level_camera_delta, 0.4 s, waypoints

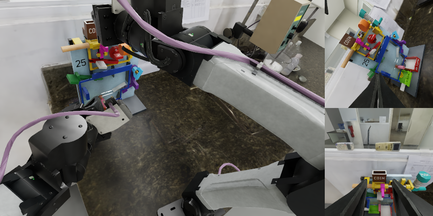R -88 190 417, -59 22 78, 80 0 60, 42. L -95 354 308, 2 11 99, 57 82 -10, 0. Camera 597, 15 74 66, 98 -20 0

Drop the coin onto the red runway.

R503501496499501500499 L500500500
